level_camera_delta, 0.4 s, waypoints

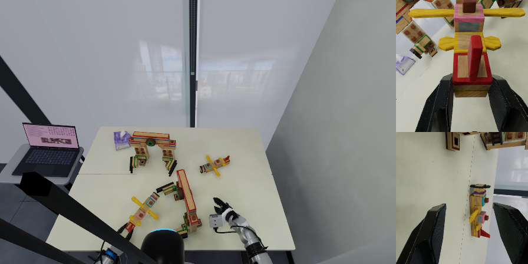R 105 895 372, -51 46 72, -14 -88 46, 46. L -288 928 272, 37 13 92, 71 59 -38, 31. Camera 1000, 2 73 68, 100 -2 0

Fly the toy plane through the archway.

R500500500500500500499 L530493516518548523469
